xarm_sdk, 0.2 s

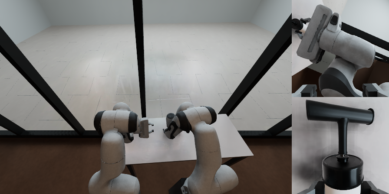R 487 -185 20, 0 -16 -99, 100 -1 0, 34. L 428 19 209, 1 -100 0, 42 1 91, 53. Camera -88 78 1153, 69 -1 -72, -4 -100 -2
right.set_servo_cartesian([487.2, -185.0, 20.2, 179.9, 9.0, 89.6])
right.set_gripper_position(375)
left.set_servo_cartesian([427.5, 19.5, 209.1, 89.9, 24.6, 0.4])
left.set_gripper_position(578)

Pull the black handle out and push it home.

right.set_servo_cartesian([486.7, -185.0, 16.6, 179.9, 9.0, 89.5])
right.set_gripper_position(711)
left.set_gripper_position(604)
